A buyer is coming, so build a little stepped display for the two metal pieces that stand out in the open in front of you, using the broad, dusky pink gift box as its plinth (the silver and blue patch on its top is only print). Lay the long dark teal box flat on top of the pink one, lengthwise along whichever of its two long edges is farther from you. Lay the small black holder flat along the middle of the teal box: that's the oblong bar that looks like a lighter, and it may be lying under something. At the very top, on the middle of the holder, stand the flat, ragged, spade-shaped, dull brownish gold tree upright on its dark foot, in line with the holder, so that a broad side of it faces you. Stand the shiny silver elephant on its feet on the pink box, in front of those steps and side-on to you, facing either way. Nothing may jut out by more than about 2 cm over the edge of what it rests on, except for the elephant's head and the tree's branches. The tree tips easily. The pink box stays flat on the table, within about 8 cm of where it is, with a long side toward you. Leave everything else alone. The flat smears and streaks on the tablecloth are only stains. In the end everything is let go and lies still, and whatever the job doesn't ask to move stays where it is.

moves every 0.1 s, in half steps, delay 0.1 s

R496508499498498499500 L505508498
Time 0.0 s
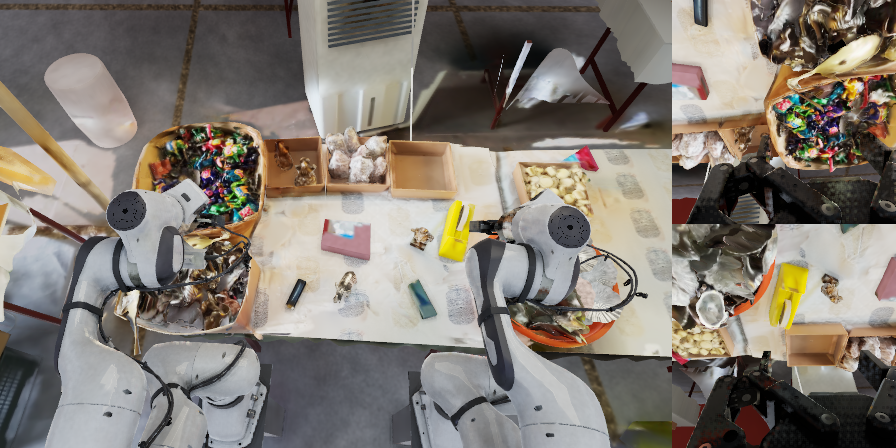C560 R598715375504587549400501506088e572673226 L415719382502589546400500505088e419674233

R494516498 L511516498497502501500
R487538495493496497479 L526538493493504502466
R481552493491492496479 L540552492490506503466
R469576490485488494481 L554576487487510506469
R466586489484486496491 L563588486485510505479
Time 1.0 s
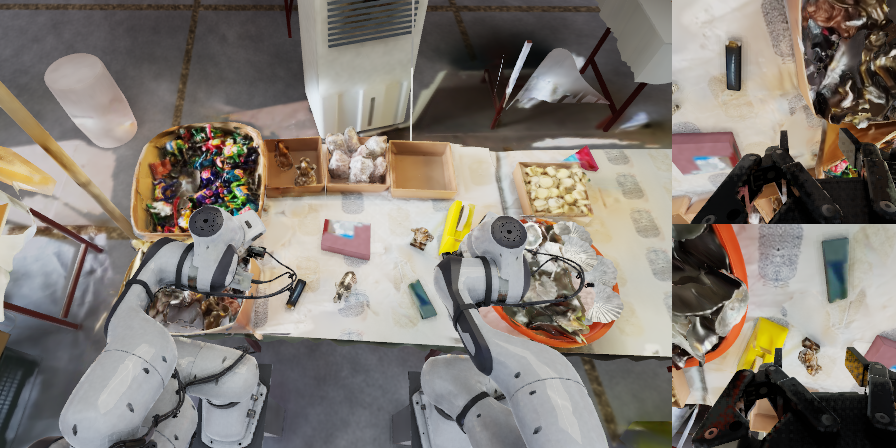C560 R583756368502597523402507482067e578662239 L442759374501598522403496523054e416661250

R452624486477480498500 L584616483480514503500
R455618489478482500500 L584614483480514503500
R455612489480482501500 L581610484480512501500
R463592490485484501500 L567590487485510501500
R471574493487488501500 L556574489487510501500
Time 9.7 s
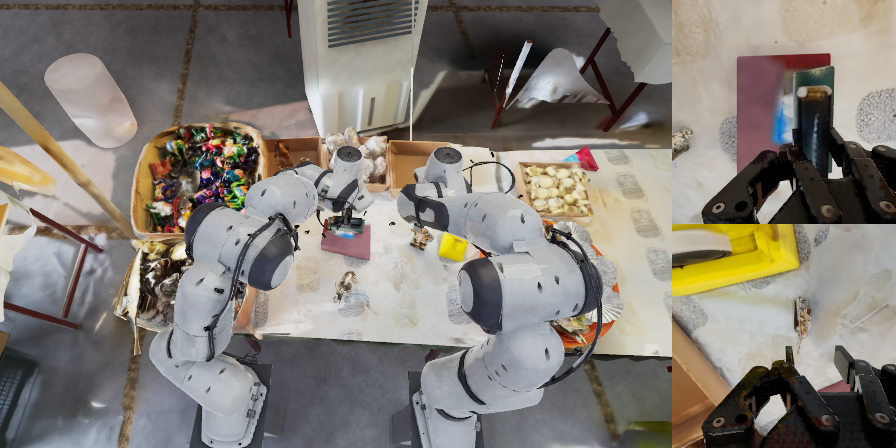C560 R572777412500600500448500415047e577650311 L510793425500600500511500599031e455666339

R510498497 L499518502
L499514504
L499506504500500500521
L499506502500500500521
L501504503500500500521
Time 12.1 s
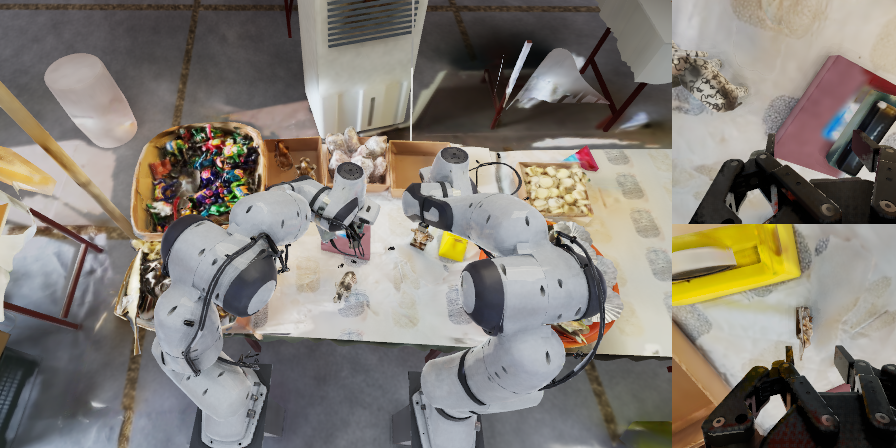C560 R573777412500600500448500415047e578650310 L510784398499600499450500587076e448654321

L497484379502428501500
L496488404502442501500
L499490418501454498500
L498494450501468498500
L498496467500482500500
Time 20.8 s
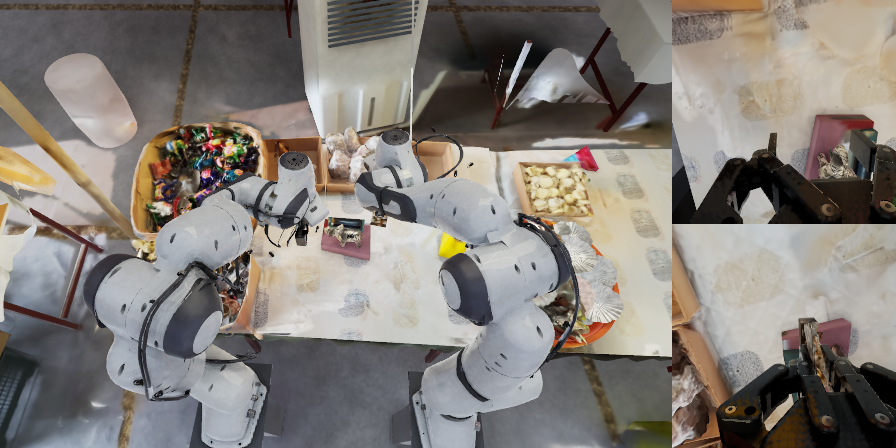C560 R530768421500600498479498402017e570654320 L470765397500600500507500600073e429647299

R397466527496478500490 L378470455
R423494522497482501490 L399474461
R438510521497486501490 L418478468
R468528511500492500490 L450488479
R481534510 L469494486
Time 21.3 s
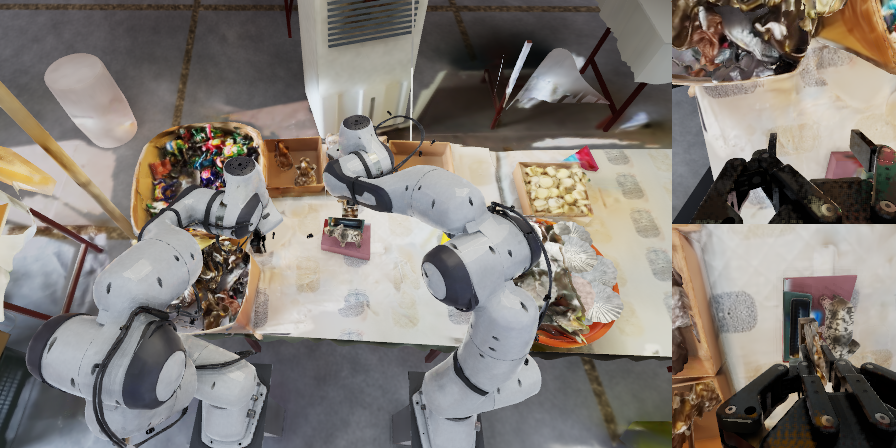C560 R511768426500600496494496400017e564659328 L446759389500600500507500600073e419647283

R494528504 L490500492
R497520503 L498500495
R499506502
hold
hold
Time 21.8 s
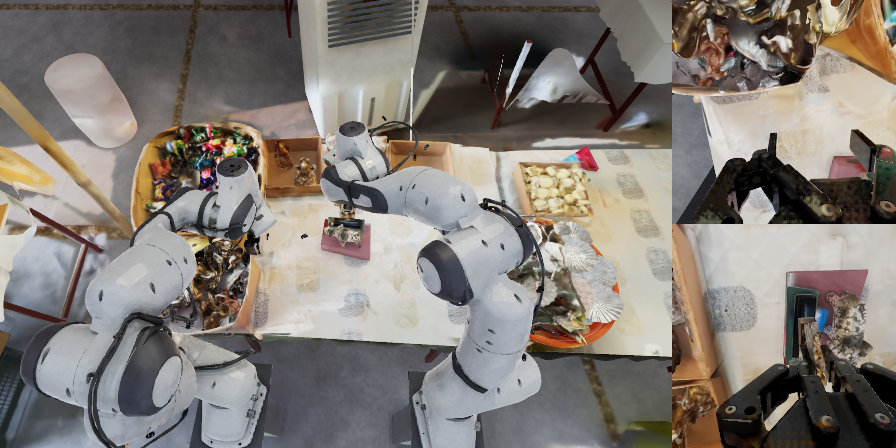C560 R510773426500600496494496400017e563661331 L445759388500600500507500600073e418648280

hold
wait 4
R499504497
R499508497
R500518496
R501526498
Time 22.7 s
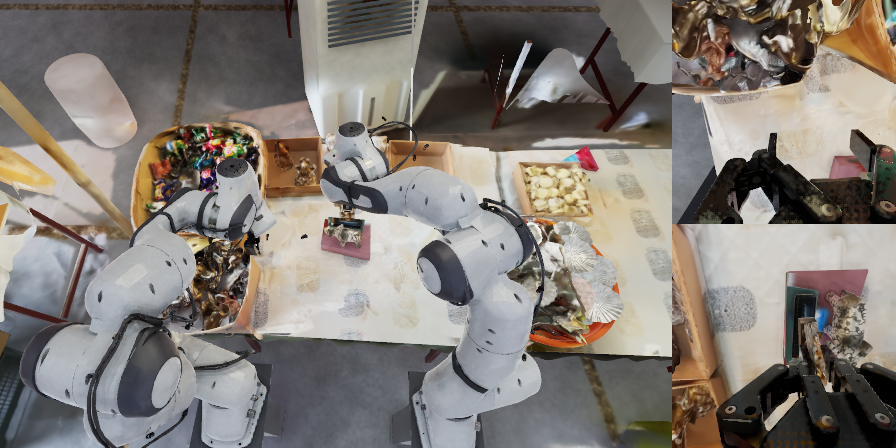C560 R510773426500600496494496400017e563661331 L445759388500600500507500600073e418648280

R500526500
R499520502
R499512502
R500510500
R499506502
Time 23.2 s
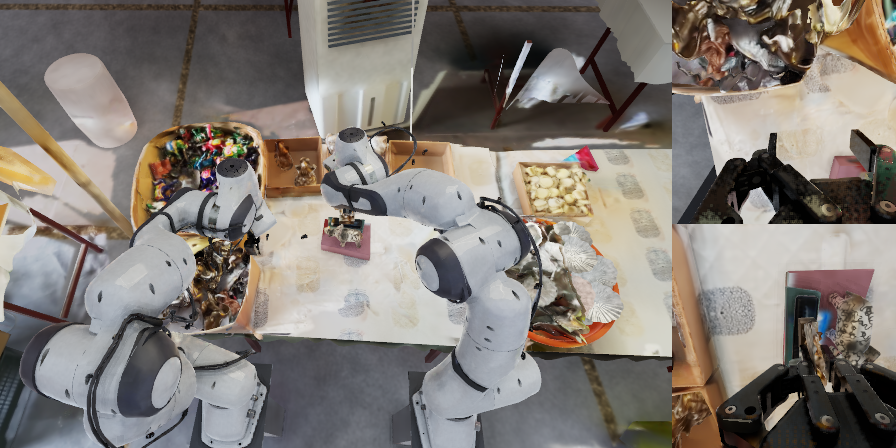C560 R510778425500600496494496400017e563662332 L445759388500600500507500600073e418648280

hold
R499502502500500500526
R500502500500500500526
R500502500500500500526
R500502500500500500518
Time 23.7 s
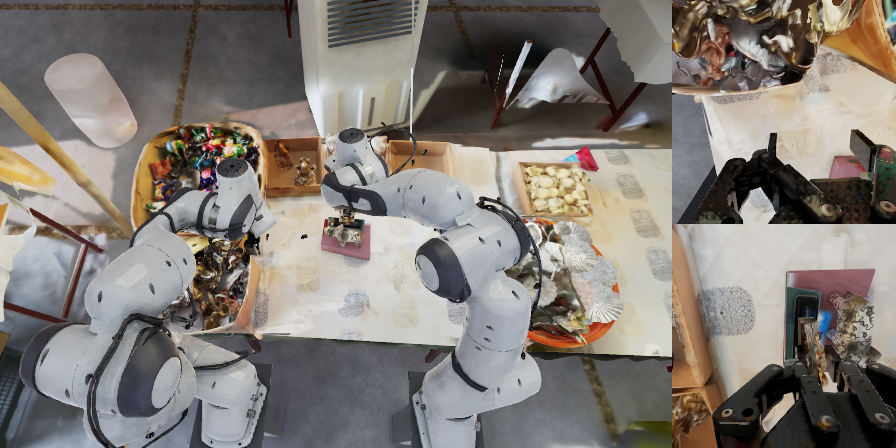C560 R510778425500600496494496400034e563662332 L445759388500600500507500600073e418648280

R500502500500500500509
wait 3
R500490500
R500480500
R508454497
R514438492
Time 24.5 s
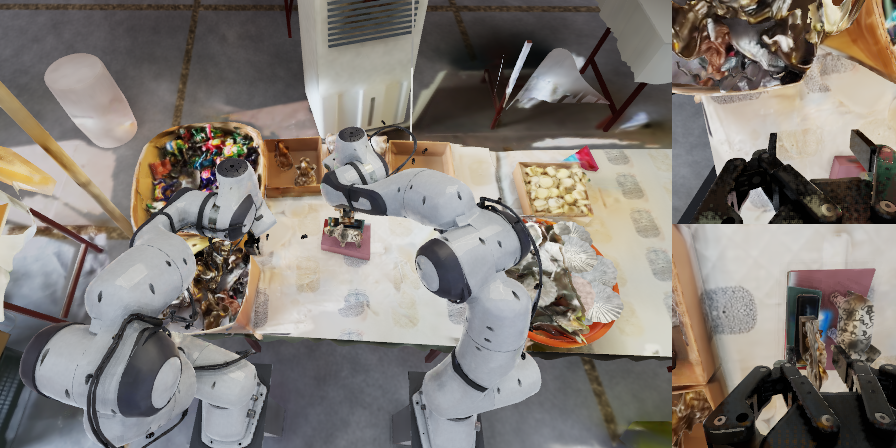C560 R510775426500600497494497400043e564661330 L445759388500600500507500600073e418648280

R535426486502498501500
R551430479
R579442468
R594450461
R615464457502500501500
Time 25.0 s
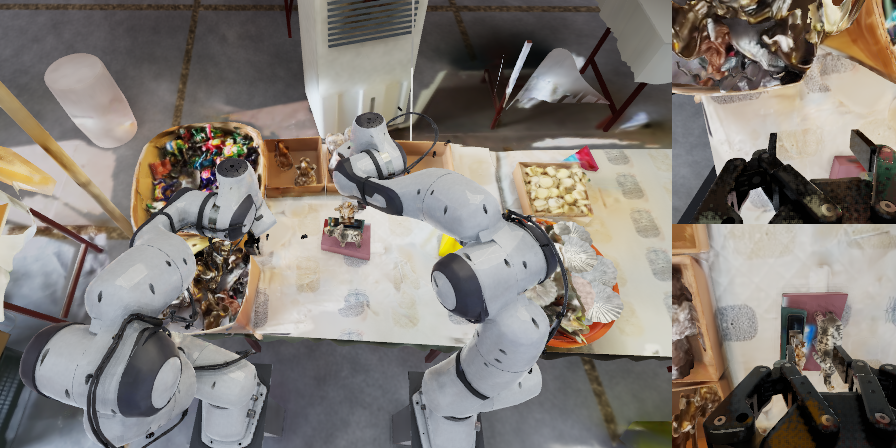C560 R523759422500600498495498400043e568654319 L445759388500600500507500600073e418648280

R624470451
R626474450
R626472452
R611476457502500501500
R597480460
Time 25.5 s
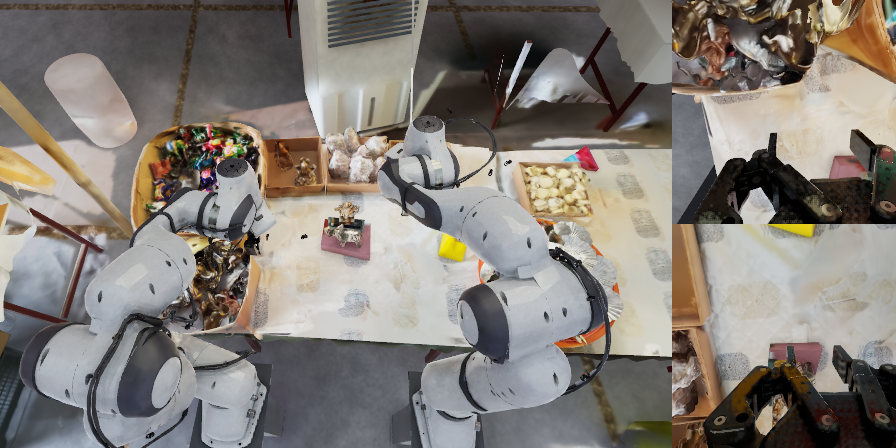C560 R558750410500600499494499400043e575647299 L445759388500600500507500600073e418648280

R567490470
R554494478
R528498487
R514500491
R502502494
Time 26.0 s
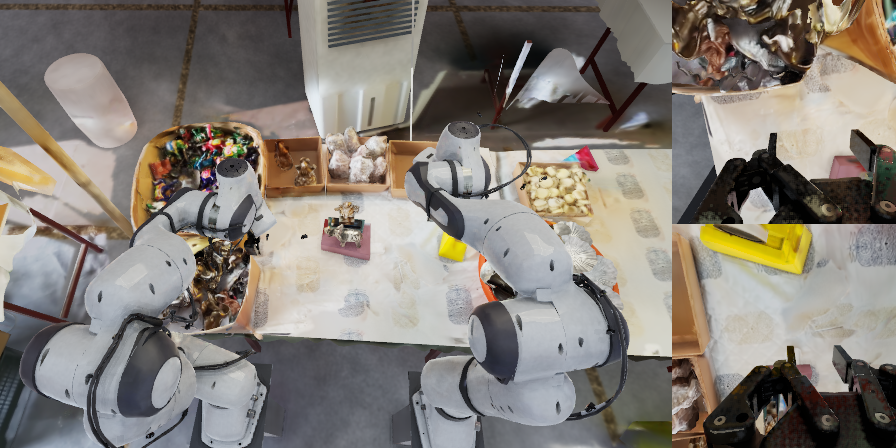C560 R570749406500600500494500400043e577646291 L445759388500600500507500600073e418648280

R501502496
hold
hold
hold
hold
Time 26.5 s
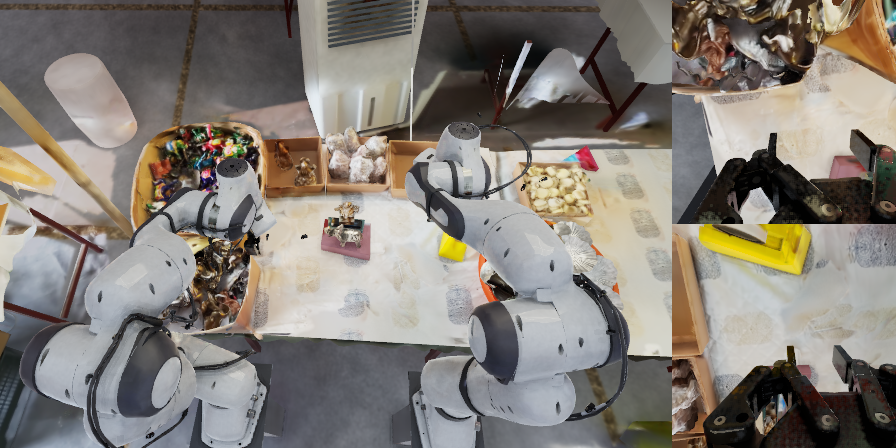C560 R570749405500600500494500400043e578646291 L445759388500600500507500600073e418648280

hold
hold
hold
hold
hold
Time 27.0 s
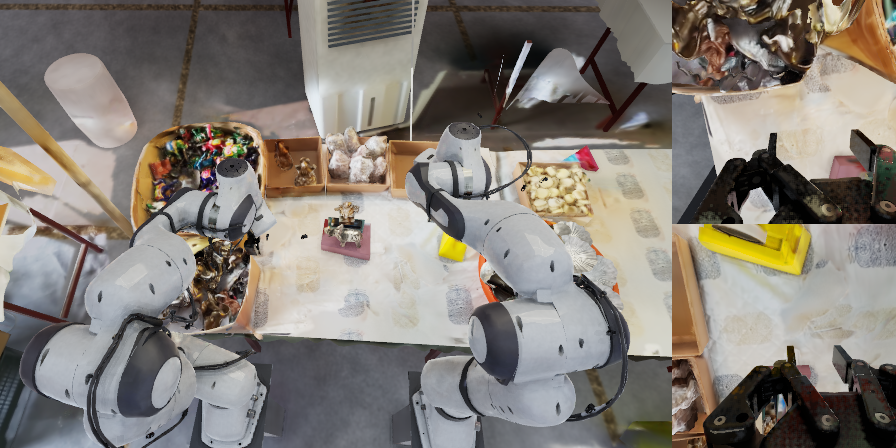C560 R570749405500600500494500400043e578646291 L445759388500600500507500600073e418648280

hold
hold
hold
hold
hold
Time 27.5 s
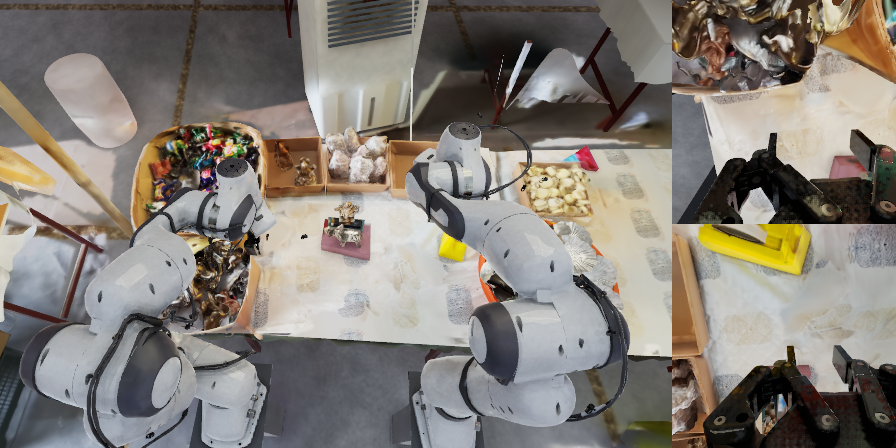C560 R570749405500600500494500400043e577646291 L445759388500600500507500600073e418648280

done
